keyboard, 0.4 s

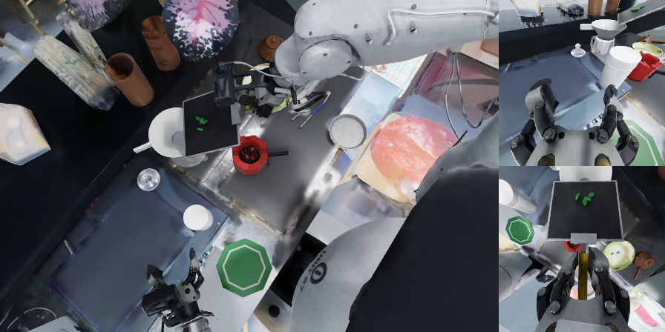R -3 585 281, -48 88 -5, -10 0 99, 17. L -189 716 -55, -37 19 91, 93 0 38, 90. Camera 885, 0 97 24, 100 0 0

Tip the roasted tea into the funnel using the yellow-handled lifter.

R> a14 r23 s1 i1 l8 x17
